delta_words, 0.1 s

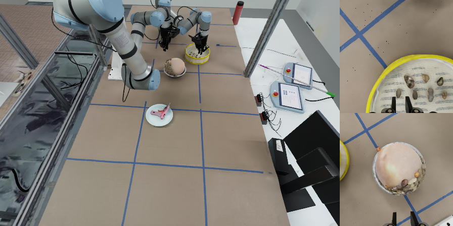R -32 784 1151, 0 100 0, -56 0 -83, 27. L 260 913 1283, 0 100 0, -73 0 69, 19. Camera 995, 0 82 58, 100 0 0

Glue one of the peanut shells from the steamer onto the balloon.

R right 0 open 1 L left 11 up 39 away 7 tipnear 3 ccw 14 tipleft 1 open 1
